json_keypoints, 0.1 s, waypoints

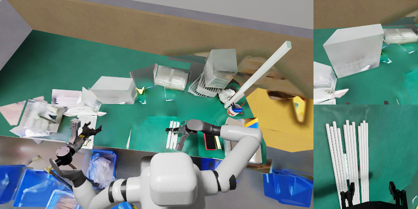R 331 -74 43, 14 48 -87, 25 83 50, 71. L 364 423 285, 75 -32 -58, -40 -92 0, 71. Camera 65 42 1227, 39 -2 -92, -10 -100 -2
{"right": {"points": [314.2, -131.3, 146.7, 320.0, -111.5, 20.1, 342.5, -36.3, 65.3]}, "left": {"points": [274.4, 461.6, 354.5, 346.3, 381.1, 285.0, 382.4, 464.2, 285.3]}}

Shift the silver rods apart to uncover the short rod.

{"right": {"points": [312.7, -132.8, 142.6, 318.4, -113.0, 16.0, 340.6, -37.7, 61.2]}}
